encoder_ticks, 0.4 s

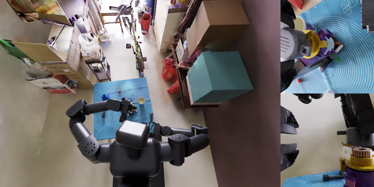R joints -27 -60 89 -129 -116 -7 16, 201 72 278, 26 96 -7, -3 -7 -100, 20. L joints -71 45 -83 -126 -36 -24 -86, 350 64 276, 27 -7 -96, 26 96 1, 64. Camera 74 -34 1341, 35 0 -94, -2 -100 -1
1746,1366,3066,578,726,1973,2230,20,1236,2558,1100,609,1634,1775,1066,64

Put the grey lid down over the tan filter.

1746,1366,3066,578,726,1973,2230,20,1234,2554,1093,617,1634,1777,1068,23
